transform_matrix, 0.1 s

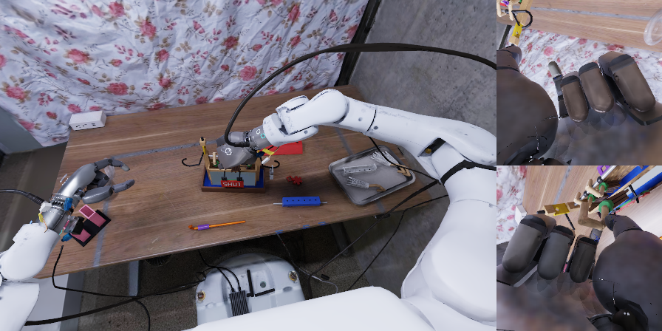R 483 -1 253, 50 -8 -86, -20 -98 -3, 7, tips -40 -147 232, -41 -164 235, -20 -140 138, -1 -141 133, 16 -150 128. L 463 303 288, 24 -69 -69, 94 35 -2, 38, tips -87 138 213, -87 190 218, -43 153 124, -25 150 119, -9 162 112. Camera 41 38 878, 56 -10 -83, -18 -98 0
right matrix: 0.842 -0.197 0.503 0.483 -0.184 -0.980 -0.075 -0.001 0.507 -0.029 -0.861 0.253; gripper: 0.007; thumb: -0.040 -0.147 0.232; index: -0.041 -0.164 0.235; middle: -0.020 -0.140 0.138; ring: -0.001 -0.141 0.133; little: 0.016 -0.150 0.128
left matrix: -0.253 0.936 0.244 0.463 0.638 0.351 -0.685 0.303 -0.727 -0.017 -0.686 0.288; gripper: 0.038; thumb: -0.087 0.138 0.213; index: -0.087 0.190 0.218; middle: -0.043 0.153 0.124; ring: -0.025 0.150 0.119; little: -0.009 0.162 0.112

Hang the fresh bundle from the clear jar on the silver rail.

right matrix: 0.842 -0.197 0.503 0.483 -0.185 -0.980 -0.075 -0.001 0.507 -0.030 -0.861 0.252; gripper: 0.000; index: -0.040 -0.164 0.235
left matrix: -0.170 0.957 0.236 0.469 0.755 0.280 -0.593 0.303 -0.633 0.078 -0.770 0.293; gripper: 0.040; index: -0.086 0.189 0.218
